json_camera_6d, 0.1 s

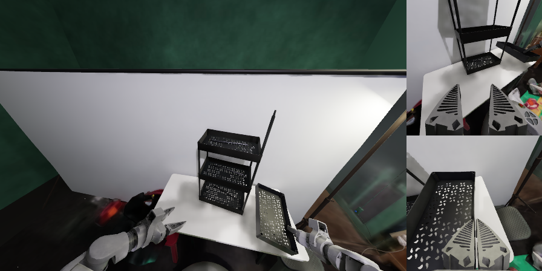R 513 549 673, 4 36 93, 91 36 -18, 4. L -137 436 615, 52 23 83, 74 37 -56, 89. Base. Camera 884, 1 -87 -49
{"right": {"position": [0.513, 0.549, 0.673], "rotation": [0.403, -0.858, 0.319, 0.914, 0.363, -0.178], "gripper": 0.004}, "left": {"position": [-0.137, 0.436, 0.615], "rotation": [0.434, -0.900, -0.027, 0.737, 0.372, -0.564], "gripper": 0.089}, "base": [0.000, 0.000, 0.000]}

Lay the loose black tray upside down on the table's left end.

{"right": {"position": [0.498, 0.546, 0.675], "rotation": [0.541, -0.801, 0.256, 0.839, 0.533, -0.106], "gripper": 0.000}, "left": {"position": [-0.086, 0.436, 0.616], "rotation": [0.458, -0.886, -0.075, 0.709, 0.415, -0.570], "gripper": 0.090}, "base": [0.000, 0.000, 0.000]}
